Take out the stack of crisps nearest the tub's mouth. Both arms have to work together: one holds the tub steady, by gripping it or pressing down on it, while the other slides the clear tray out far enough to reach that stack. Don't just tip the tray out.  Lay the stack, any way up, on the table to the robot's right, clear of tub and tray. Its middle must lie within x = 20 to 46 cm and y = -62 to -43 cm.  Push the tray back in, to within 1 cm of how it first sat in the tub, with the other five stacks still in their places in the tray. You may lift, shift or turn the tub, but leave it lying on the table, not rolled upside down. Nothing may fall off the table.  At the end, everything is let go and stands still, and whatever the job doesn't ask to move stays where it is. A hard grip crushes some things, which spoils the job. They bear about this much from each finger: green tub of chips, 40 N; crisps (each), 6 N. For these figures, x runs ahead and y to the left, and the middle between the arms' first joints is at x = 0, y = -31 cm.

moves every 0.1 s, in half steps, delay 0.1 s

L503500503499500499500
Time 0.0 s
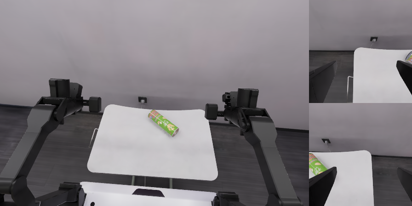C551 R573641355500565576600501499086 L423636363504566575600501493086

L509504511495498493500
L522508523494496486500
L539512535489496479500
L552520544483494474500
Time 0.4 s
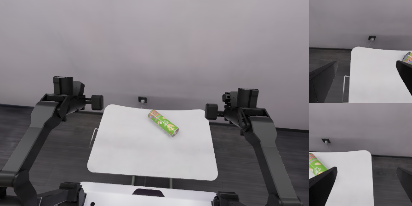C551 R573641355500566576600501499086 L426637366507569572600495495086

L562528550479492470500
L572536554476488467500
L584546556471486466500
L596554554470484465500
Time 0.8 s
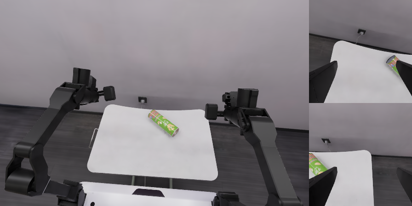C551 R573641355500566575600501499086 L439644377517577562597475505086

L602566551466482466500
L606576544461480468500
L610582537460478470500
L609588528462478474500
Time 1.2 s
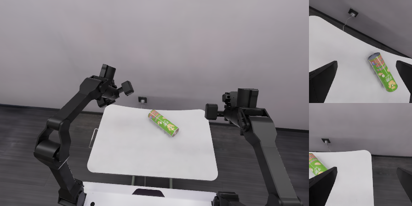C551 R573641355500566575600501499086 L461661387528586543585457529086

L610592518462478479500
L602592509462478482500
L594588501464476486500
L582584493467478489500
